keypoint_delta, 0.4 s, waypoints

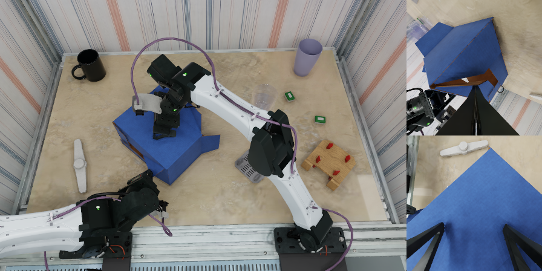R -144 777 483, -50 87 -3, -6 0 100, 90. L -162 818 344, 20 46 87, -78 61 -15, 0. Camera 936, -1 87 50, 100 1 0

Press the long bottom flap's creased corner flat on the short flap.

R500512499509503494507505503 L517510502499497504497495504
